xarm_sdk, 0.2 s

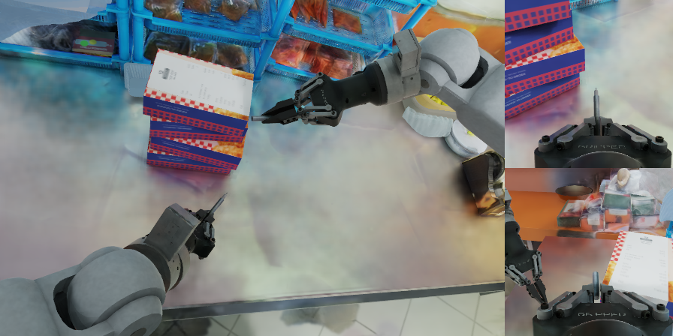R 476 12 235, -8 87 -50, 100 9 1, 9. L 360 91 85, 56 -49 -67, -65 -76 1, 7. Camera 130 210 714, 44 -29 -85, -11 -96 27
right.set_servo_cartesian([475.6, 12.3, 234.8, 179.4, -60.3, 95.8])
right.set_gripper_position(76)
left.set_servo_cartesian([359.7, 91.1, 85.1, 178.7, -47.8, -39.4])
left.set_gripper_position(60)

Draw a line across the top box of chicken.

right.set_servo_cartesian([427.4, -22.5, 212.6, 179.4, -60.2, 101.9])
right.set_gripper_position(0)
left.set_servo_cartesian([344.9, 94.4, 130.7, 179.8, -48.1, -55.2])
left.set_gripper_position(0)
